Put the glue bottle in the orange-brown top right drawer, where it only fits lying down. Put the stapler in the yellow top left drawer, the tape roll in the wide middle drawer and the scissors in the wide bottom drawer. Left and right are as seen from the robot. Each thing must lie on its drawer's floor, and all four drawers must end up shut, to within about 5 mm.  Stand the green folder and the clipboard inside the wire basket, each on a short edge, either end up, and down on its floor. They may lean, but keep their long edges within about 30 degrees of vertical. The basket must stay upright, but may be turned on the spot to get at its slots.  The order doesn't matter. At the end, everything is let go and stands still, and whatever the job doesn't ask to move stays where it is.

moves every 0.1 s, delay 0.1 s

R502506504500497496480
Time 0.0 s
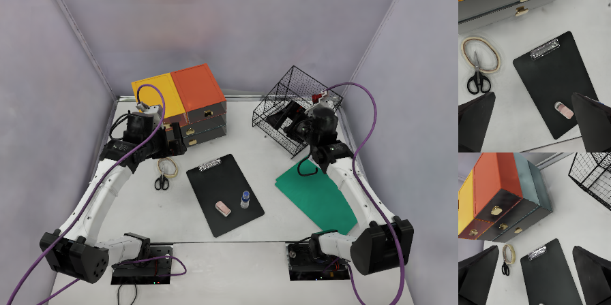C558 R543672387462534586574568506090 L452683367525571566595470496090

R503512507501494492480
R506521512502489486466
R508526516503486482479
R510526519504483479469
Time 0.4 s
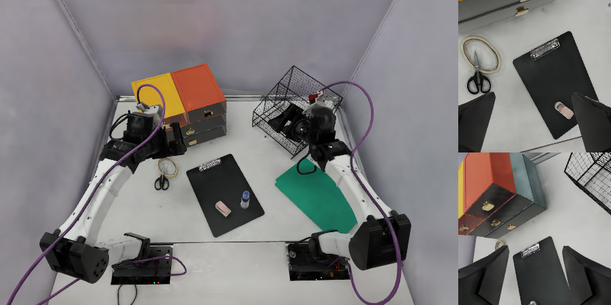C558 R544678389460538583578562508059 L452683367525571566595470496090

R508522520506481478482
R507517520507480478488
R507513521509479478500
R508513521509479478500
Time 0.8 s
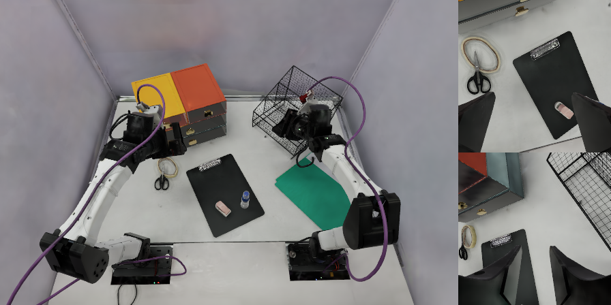C558 R547690394457548576586547520035 L452683367525571566595470496090

R509516521508479477500
R509515519507481479500
R508513518507482481500
R507511515507483484500
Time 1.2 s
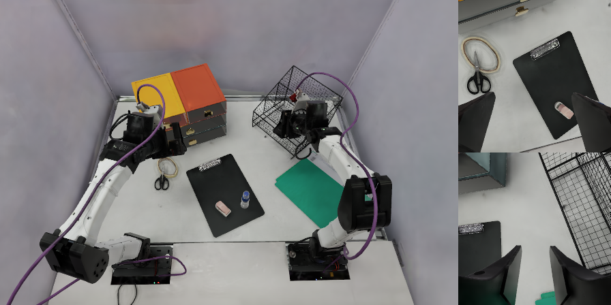C558 R549698399454555570589528536035 L452683367525571566595470496090

R505509515507484486500
R507508515507483487500
R508506516507483488500
R509502515507484490500
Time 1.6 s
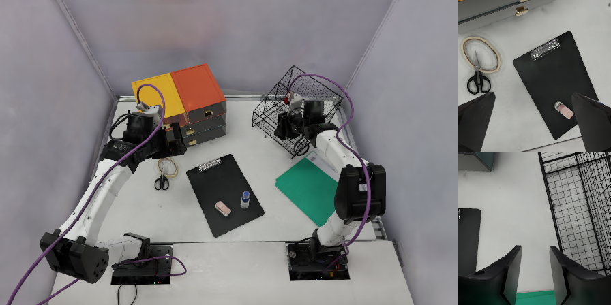C558 R551704402453560565586516548035 L452683367525571566595470496090

R507500513506487493500
R503499510505489495500
R500498509505491497500
R500499509504492497500
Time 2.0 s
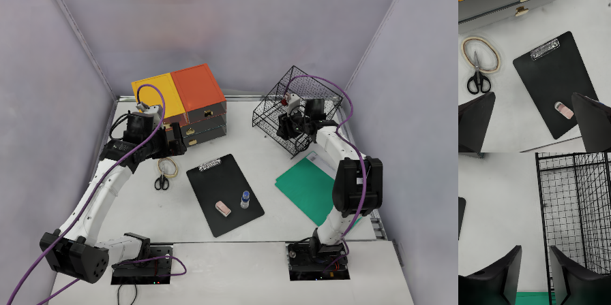C558 R554708405451562561581507559035 L452683367525571566595470496090

R501499510504493498500
R501498511504493498500
R501497510504494499500
R500494509503495499500
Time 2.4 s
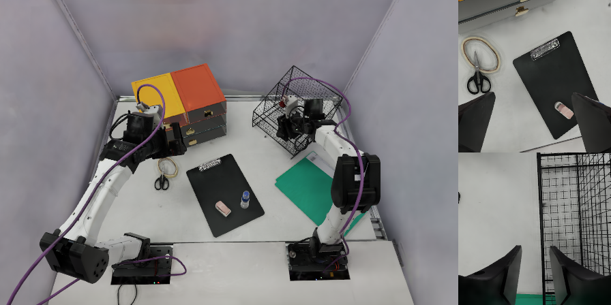C558 R554711406450563559578504563035 L452683367525571566595470496090

R500491508503496500500
R499490507503497501500
R499490506503498501500
R500491505502498501500
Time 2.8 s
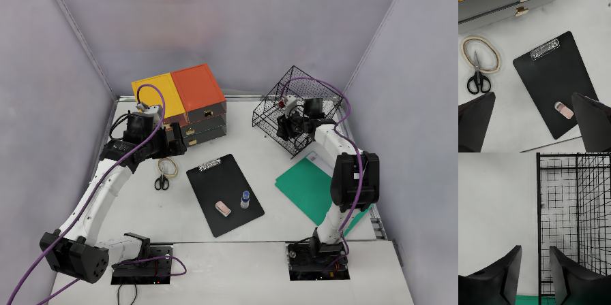C558 R554711407449563558576502565035 L452683367525571566595470496090

R500491505502498501500
R500492505
R500495503
hold
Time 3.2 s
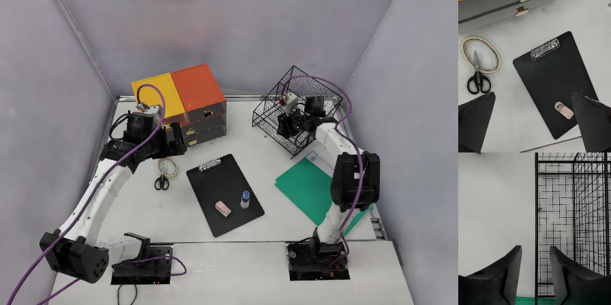C558 R554708408448562559576501566035 L452683367525571566595470496090

R499502499
hold
hold
hold
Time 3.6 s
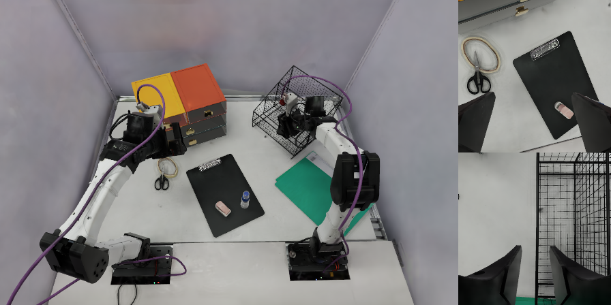C558 R554709408447562558575502566035 L452683367525571566595470496090

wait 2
R497506504
R494514507
R491522512
R490527516
R489524515
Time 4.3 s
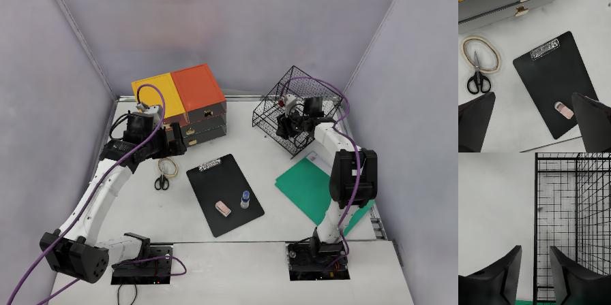C558 R554713409447563557575503566035 L452683367525571566595470496090

R489519513503502500500
R491512511503502500500
R493509509503503500500
R496508505502503500500
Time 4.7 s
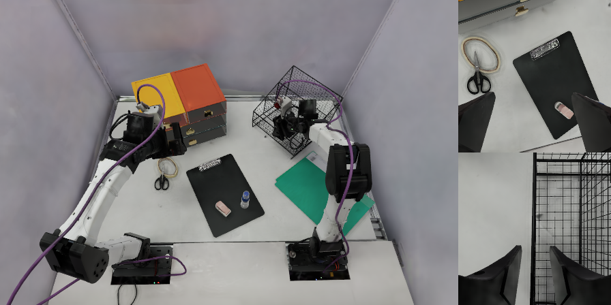C558 R551719413447562557574503567035 L452683367525571566595470496090

R497507503
R497506501501502499478
R497507499500502499478
R497507498500502499484
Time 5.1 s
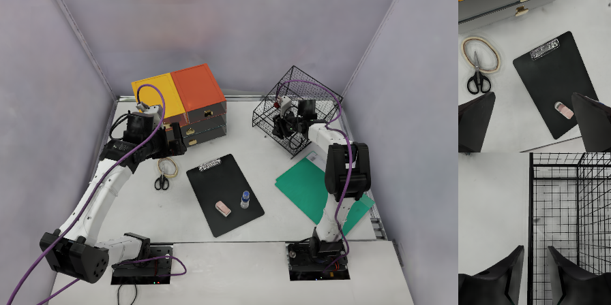C558 R551719414447561559575502566022 L452683367525571566595470496090

R498508498
R499507498
R500505498
hold
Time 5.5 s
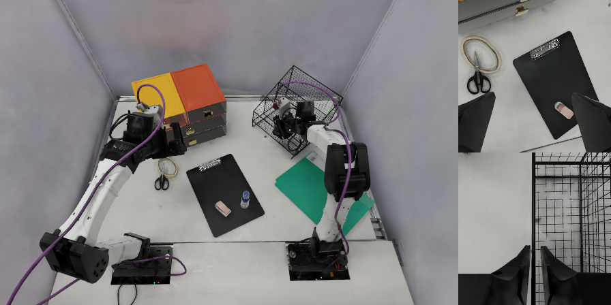C558 R550721414448562559576501565014 L452683367525571566595470496090

R500500500500500500487
R500500500500500500487
R500500499499500500493
hold
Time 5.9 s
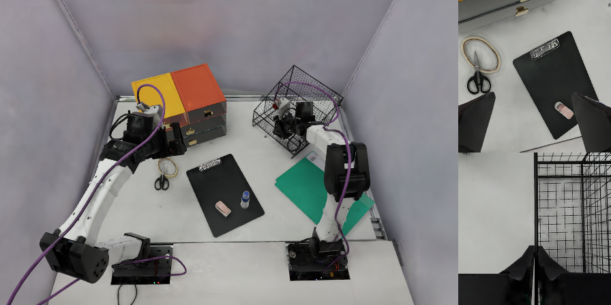C558 R550721414448561560576501565005 L452683367525571566595470496090

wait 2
R500499501500501500496
R499497502500503500496
R497497505500506500496
R495497507500509500496
R493497511500514500496
R492497515500517500496
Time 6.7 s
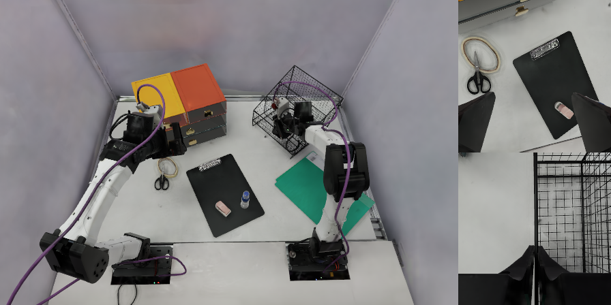C558 R549721414451562561579501562005 L452683367525571566595470496090

R493497519500520501496
R494496522501522501496
R496496524501524501496
R498496525501525500496
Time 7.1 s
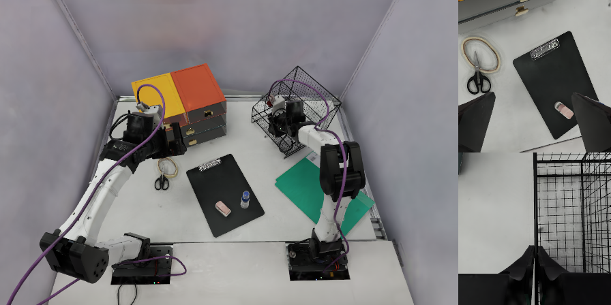C558 R545721417460562567586501550005 L452683367525571566595470496090

R500496526501525500496
R501496526501525500496
R504496524501524500496
R505496521501522500496
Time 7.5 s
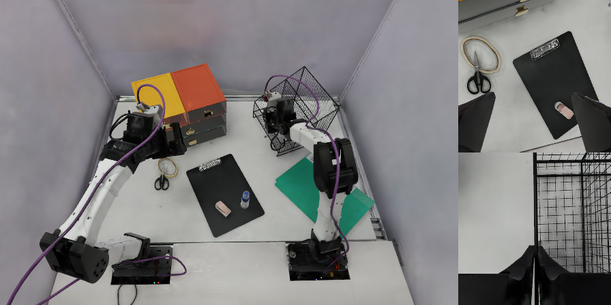C558 R543721423473562574594501533005 L452683367525571566595470496090

R505497516500518500496
R505499513500516500496
R505499508500512500530
R506499505500509500530
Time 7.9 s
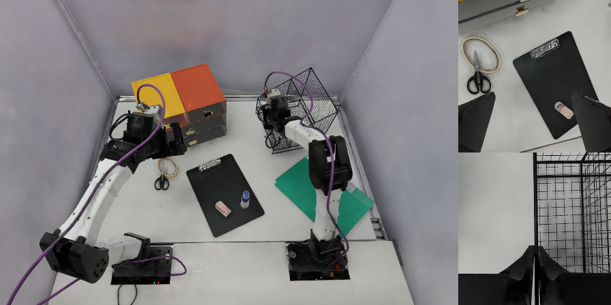C558 R543721427484562577598501520007 L452683367525571566595470496090

R505499504500506500526
R503496504500503500500
R502496504
R501496504
